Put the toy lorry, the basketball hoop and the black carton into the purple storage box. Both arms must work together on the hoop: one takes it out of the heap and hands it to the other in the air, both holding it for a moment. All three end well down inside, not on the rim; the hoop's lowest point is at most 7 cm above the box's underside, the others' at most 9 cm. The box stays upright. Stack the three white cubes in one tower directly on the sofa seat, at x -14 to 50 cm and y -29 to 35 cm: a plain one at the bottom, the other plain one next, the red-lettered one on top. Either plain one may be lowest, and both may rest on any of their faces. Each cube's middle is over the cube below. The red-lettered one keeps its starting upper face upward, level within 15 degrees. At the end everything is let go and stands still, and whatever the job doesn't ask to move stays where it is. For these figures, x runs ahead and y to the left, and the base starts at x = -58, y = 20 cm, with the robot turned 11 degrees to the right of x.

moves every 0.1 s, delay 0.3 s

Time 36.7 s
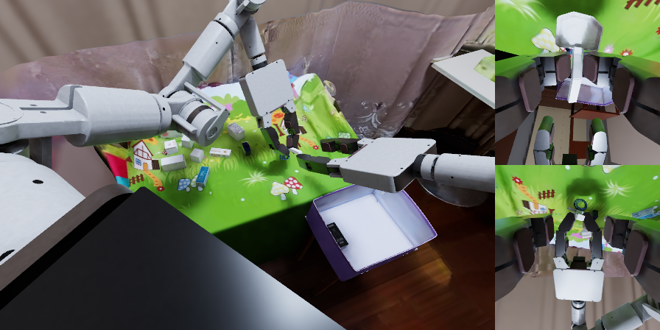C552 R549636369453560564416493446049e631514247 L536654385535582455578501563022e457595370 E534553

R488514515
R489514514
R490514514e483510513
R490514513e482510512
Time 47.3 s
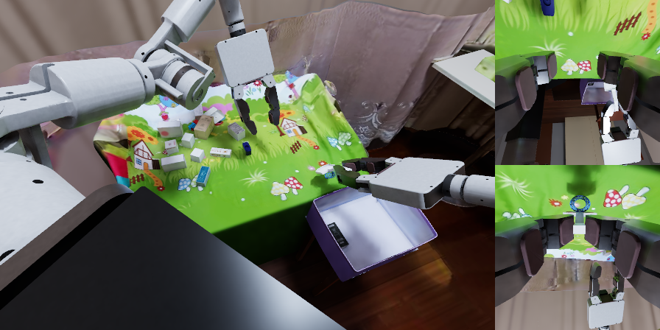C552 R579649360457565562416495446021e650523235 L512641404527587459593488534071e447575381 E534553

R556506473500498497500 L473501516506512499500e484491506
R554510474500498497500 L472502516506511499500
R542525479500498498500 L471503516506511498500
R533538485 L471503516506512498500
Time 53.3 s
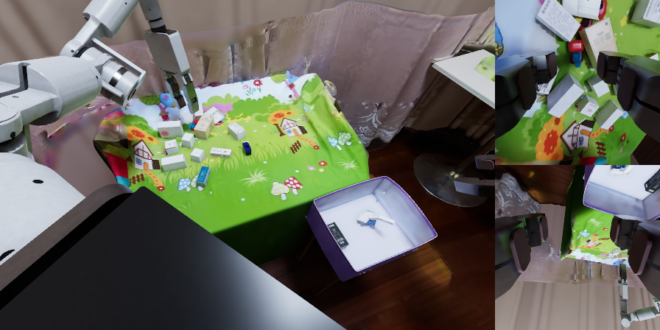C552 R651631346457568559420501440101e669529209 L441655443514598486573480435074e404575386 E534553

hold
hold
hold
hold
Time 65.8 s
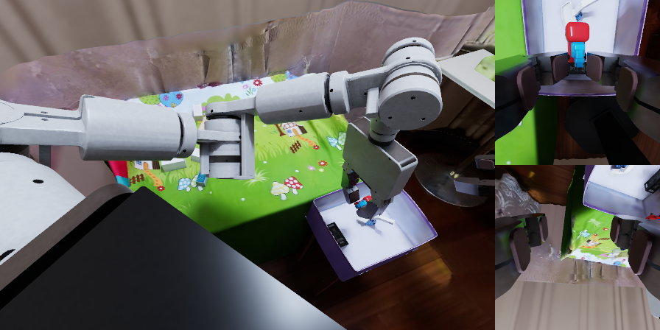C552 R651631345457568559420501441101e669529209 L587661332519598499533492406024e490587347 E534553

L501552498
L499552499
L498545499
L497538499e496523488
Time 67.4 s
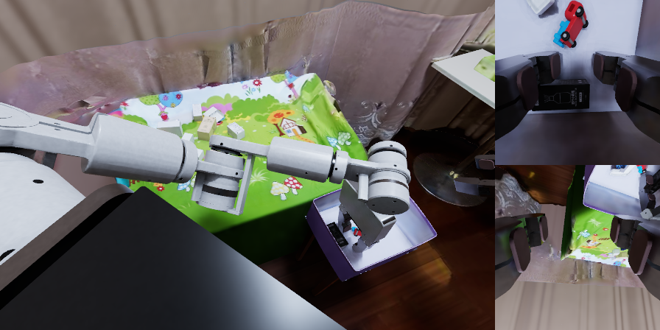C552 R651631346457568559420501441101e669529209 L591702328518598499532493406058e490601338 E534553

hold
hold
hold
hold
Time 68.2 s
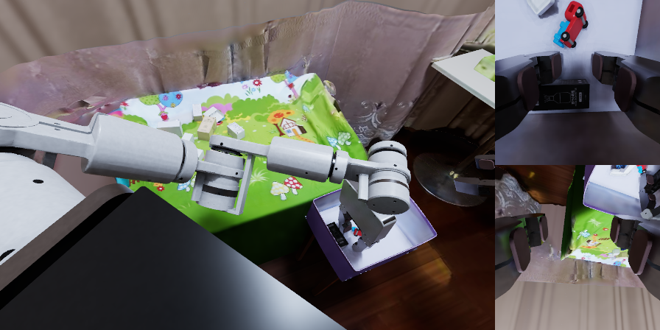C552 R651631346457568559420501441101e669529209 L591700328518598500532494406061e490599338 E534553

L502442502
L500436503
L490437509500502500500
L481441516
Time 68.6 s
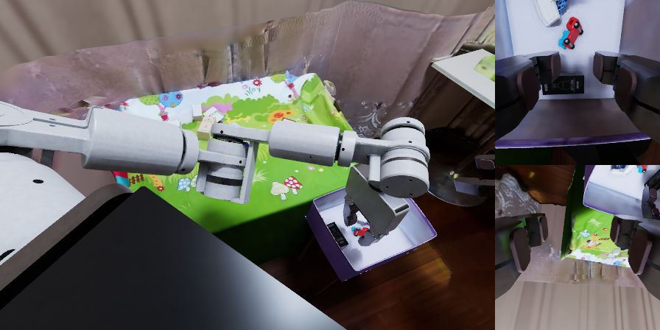C552 R651631346457568559420501441101e669529209 L590681328517598499532494406062e491591342 E534553

L467455525500504501507
L458467530500506501500e479503526
L450482535500505502500e472514527
L449493533499505502505
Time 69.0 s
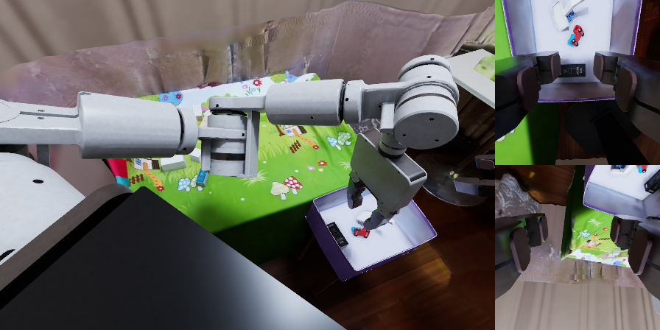C552 R651631346457568559420501441101e669529209 L582657333517599498528493404064e489583350 E534553

L447497536499506502506
L446497536500506501500
L446498535500506502500
L446499535499506502505
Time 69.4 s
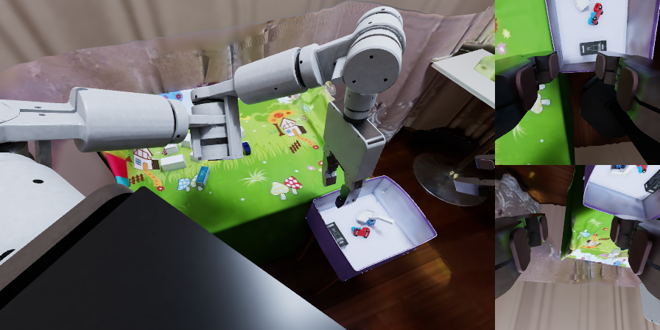C552 R651631346457568559420501441101e669529209 L558652349513599496519493402071e475586363 E534553

L447499535499505502505e463512518
L447500534500505502500e464512515
L448501531500505501500
L447501533499505502500
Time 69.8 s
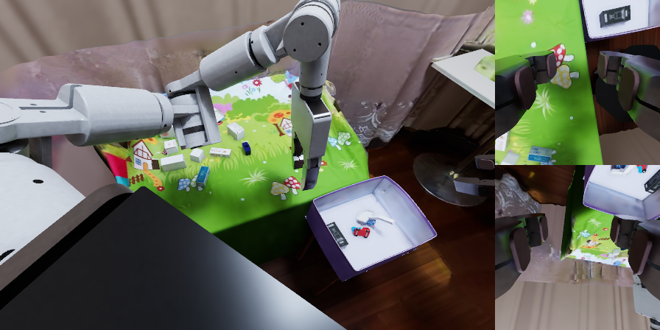C552 R651631346457568559420501440101e669529209 L537651362510599494511493401076e461589372 E534553

L447501532499504502500
L448501531500504502500
L448502531500505502500
L449502531500504501500
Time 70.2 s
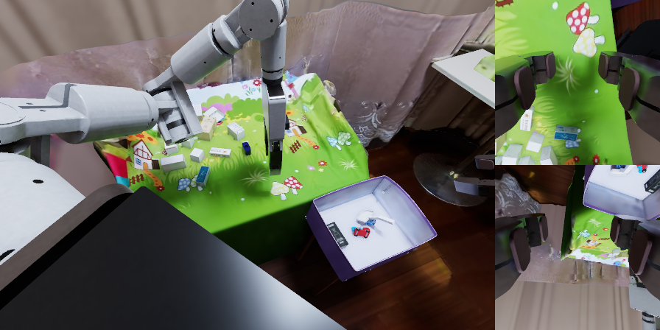C552 R651631346457568559420501440101e669529209 L513652376507599492502492400076e442592379 E534553

L449503530500504501505
L448504529499504502505
L449504529499504502500
L449504528500504502500
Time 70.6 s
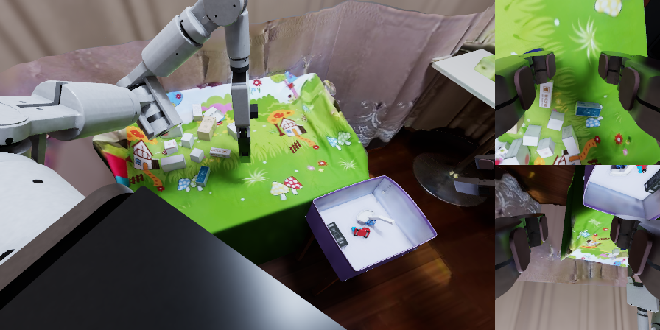C552 R651631346457568559420501440101e669529209 L492653388504600491494492401080e425592382 E534553

L449504528500503502500
L450504528500503502500
L450504527499503501500
L450504527499504501500
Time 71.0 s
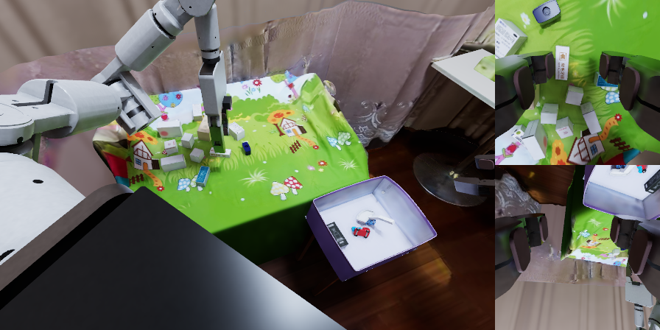C552 R651631346457568559420501440101e669529209 L471654400501600491487491401081e409590383 E534553

L452504526500503502500
L454504525500503502500
L464503519
L472502514500501501500
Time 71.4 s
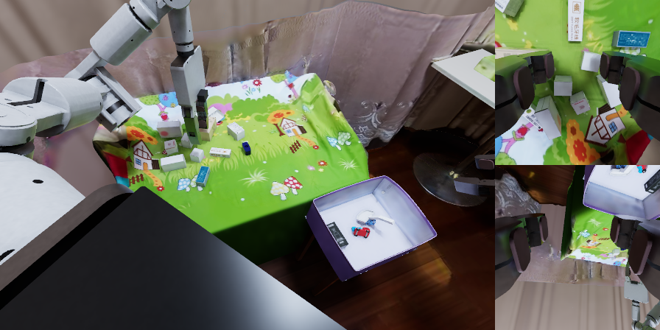C552 R651631346457568559420501440101e669529210 L453655410499599490481490402081e398587382 E534553

L486501507
L496500502
L500500501
hold
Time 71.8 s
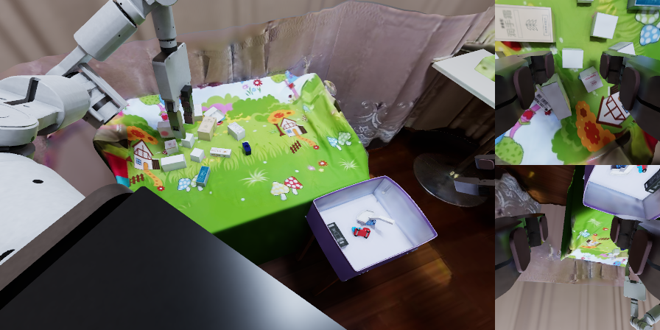C552 R651631346457568559420501440101e669529210 L441656416497599490479489403080e391585381 E534553

hold
hold
hold
hold
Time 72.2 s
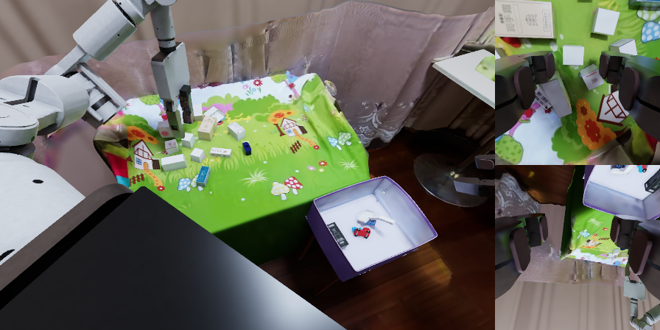C552 R651631346457568559420501440101e669529209 L441656416497599490479489403081e391585381 E534553

hold
hold
hold
hold
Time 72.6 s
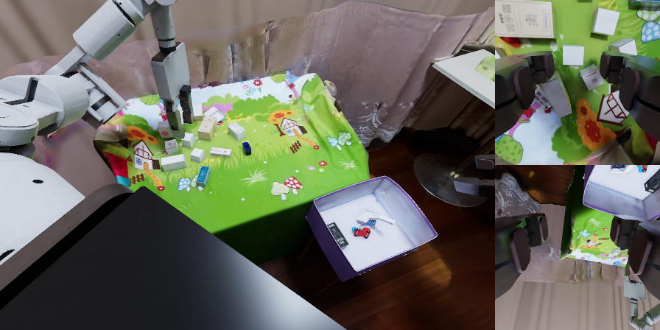C552 R651631346457568559420501440101e669529209 L441656416497599490479489403081e391585381 E534553

hold
hold
hold
hold
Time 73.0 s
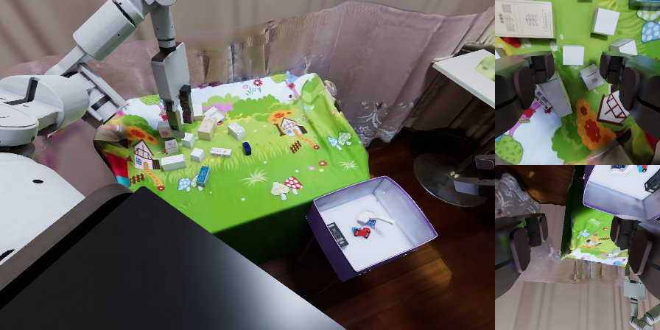C552 R651631346457568559420501440101e669529209 L441657416497599490479489403079e391585381 E534553

hold
hold
hold
hold
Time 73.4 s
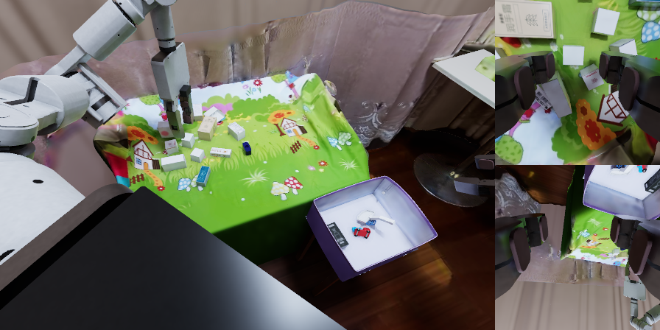C552 R651631346457568559420501440101e669529209 L441657416497599490479489403081e391585381 E534553

hold
hold
hold
hold
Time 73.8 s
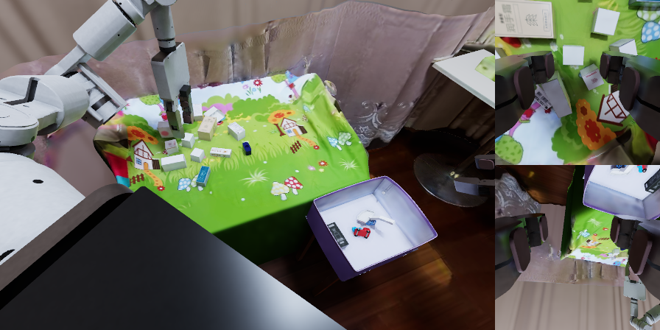C552 R651631346457568559420501440101e669529209 L441657416497599490479489403081e391585381 E534553

hold
hold
hold
hold
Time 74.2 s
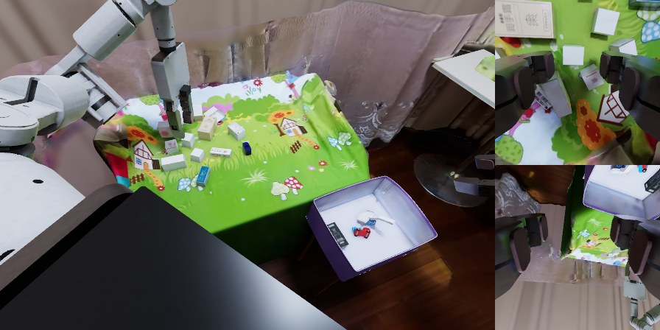C552 R651631346457568559420501440101e669529209 L441657416497599490479489403079e391585381 E534553

hold
hold
hold
hold
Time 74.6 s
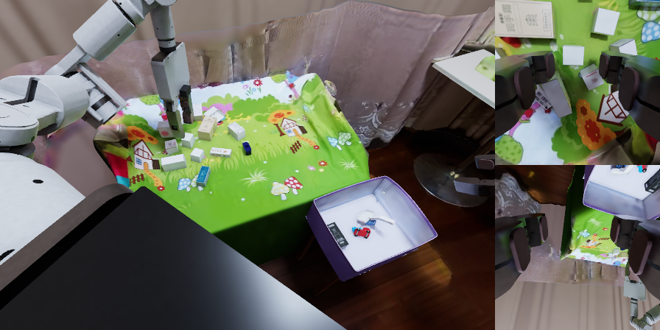C552 R651631346457568559420501440101e669529209 L441657416497599490479489403081e391585381 E534553

hold
hold
hold
hold
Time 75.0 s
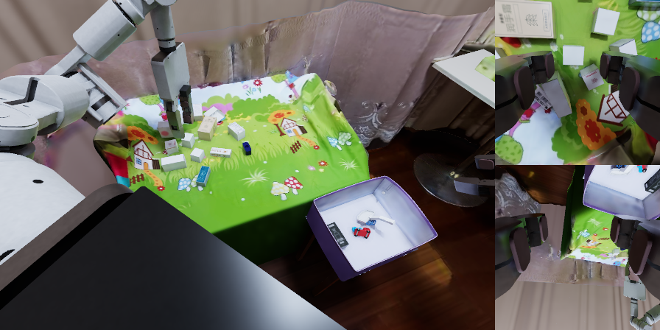C552 R651631346457568559420501440101e669529209 L441657416497599490479489403081e391585381 E534553

hold
hold
hold
hold
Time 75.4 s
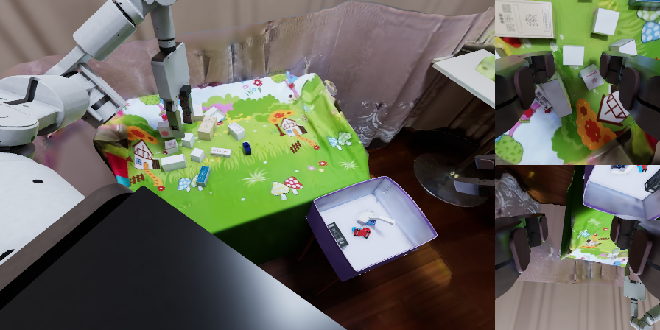C552 R651631346457568559420501440101e669529209 L441657416497599490479489403079e391585381 E534553

hold
hold
hold
hold
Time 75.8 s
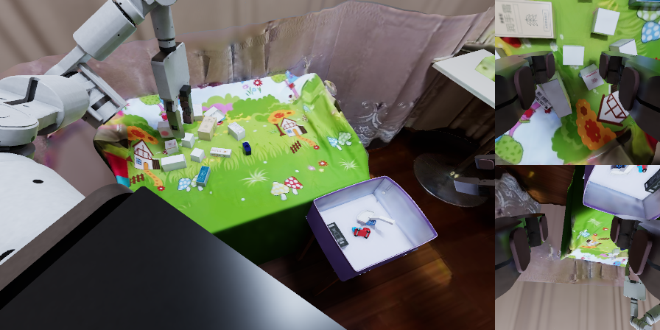C552 R651631346457568559420501440101e669529209 L441657416497599490479489403081e391585381 E534553

hold
hold
hold
hold
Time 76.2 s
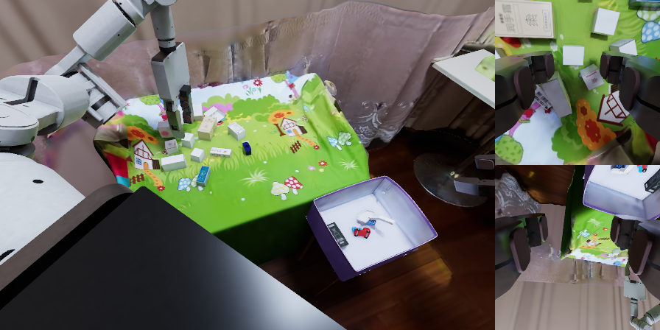C552 R651631346457568559420501440101e669529209 L441657416497599490479489403081e391585381 E534553

hold
hold
hold
hold
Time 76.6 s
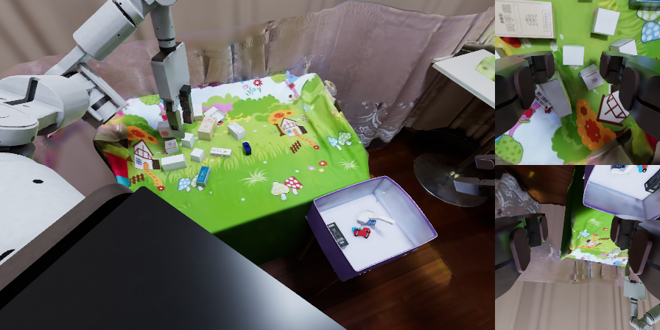C552 R651631346457568559420501440101e669529209 L441657416497599490479489403080e391585381 E534553

hold
hold
hold
hold
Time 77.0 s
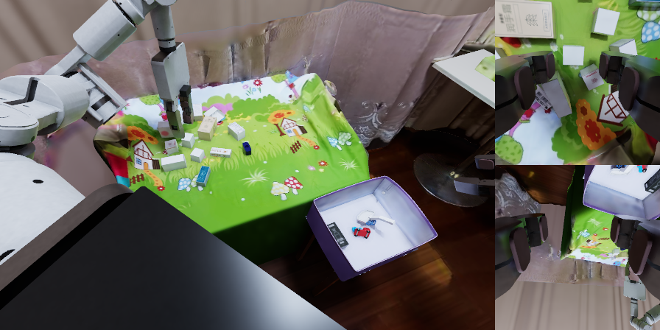C552 R651631346457568559420501440101e669529209 L441657416497599490479489403082e391585381 E534553

hold
hold
hold
hold
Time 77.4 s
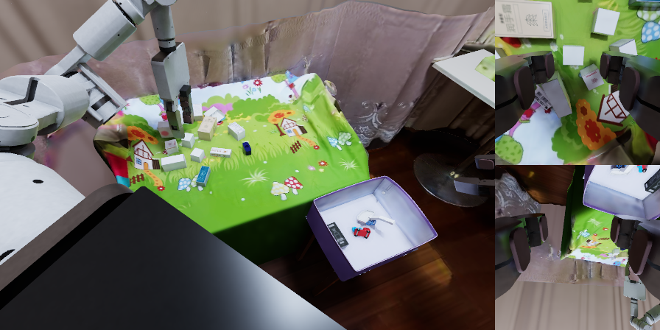C552 R651631346457568559420501440101e669529209 L442657416497599490479489403081e391585381 E534553

hold
hold
hold
hold
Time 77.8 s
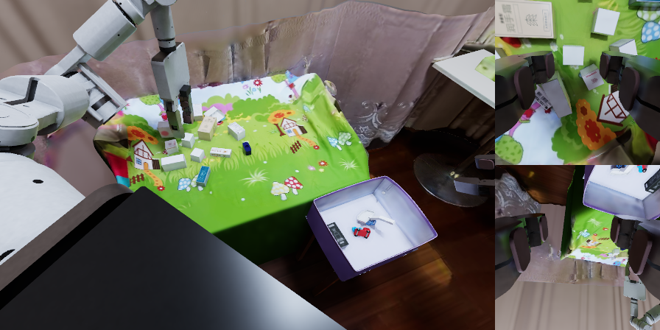C552 R651631346457568559420501440101e669529209 L442657416497599490479489403079e391585381 E534553

hold
hold
hold
hold
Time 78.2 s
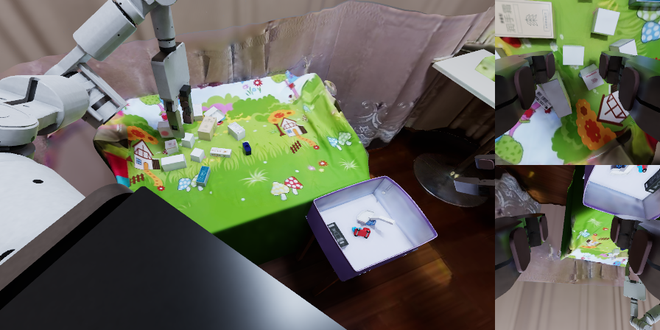C552 R651631346457568559420501440101e669529209 L442657416497599490479489403082e391585381 E534553

hold
hold
hold
hold
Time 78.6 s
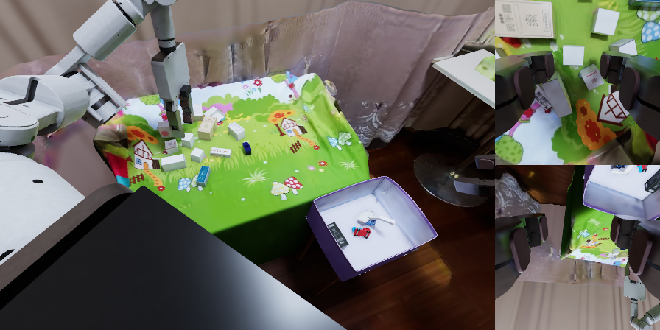C552 R651631346457568559420501440101e669529209 L442657416497599490479489403080e391585381 E534553

hold
hold
hold
L500506500500501500479
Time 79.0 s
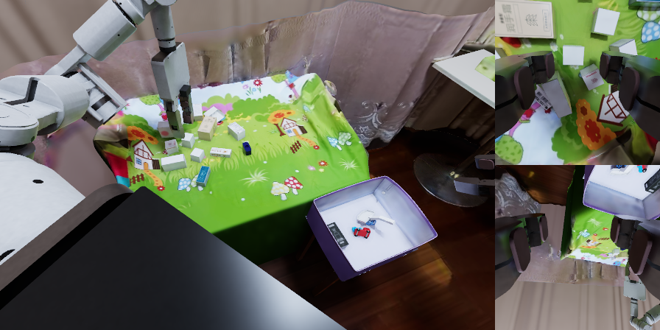C552 R651631346457568559420501440101e669529209 L442657416497599490479489403079e391585381 E534553

L500512501500501500479
L500516501499501500507
L501518501
L500520500
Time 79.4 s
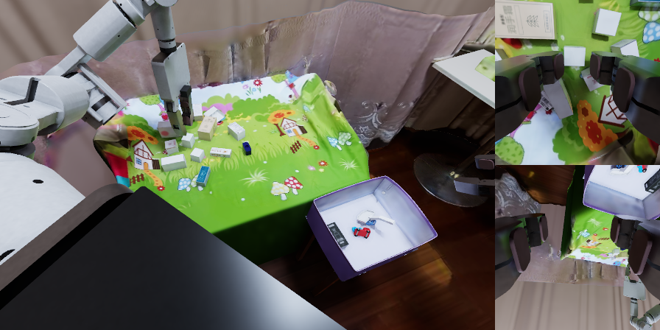C552 R651631346457568559420501440101e669529209 L442659416498599490478490403061e391586380 E534553

L499521499
L499519499
L499517499
L500514499
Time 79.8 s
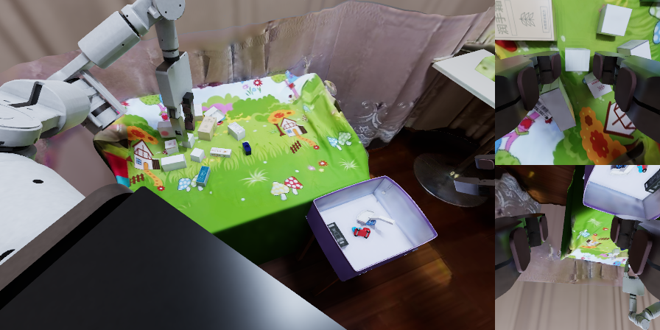C552 R651631346457568559420501440101e669529209 L442668417498599489478489403058e390589379 E534553

L500511499
L500507499
L499504499
L499502500500500500478
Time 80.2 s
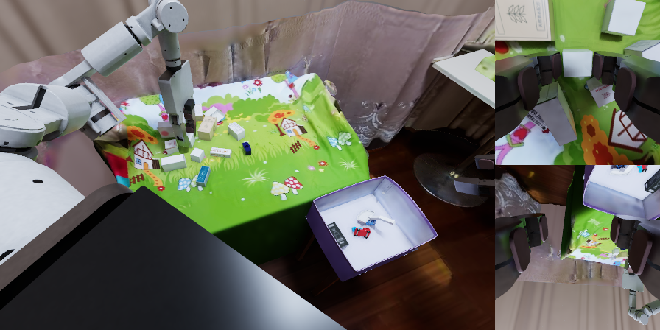C552 R651631346457568559420501440101e669529209 L442672417498599489478489403057e389592378 E534553

L500501500500500500477
L500500500500500500506
hold
hold
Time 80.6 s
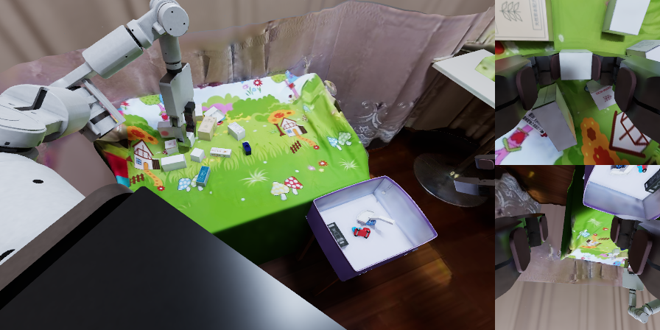C552 R651631346457568559420501440101e669529209 L442674417498599489478489403036e389592378 E534553

hold
L500500500500500500507
hold
hold
